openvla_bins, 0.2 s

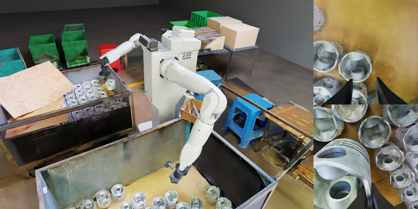R -511 -238 2069, -2 82 57, -100 -5 4, 8. L 114 513 1394, -26 66 70, 68 -39 62, 31. Base. Camera 1428, 0 -83 -56

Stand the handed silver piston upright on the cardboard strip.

139 139 158 135 135 128 0 141 152 147 131 126 125 87 128 128 128
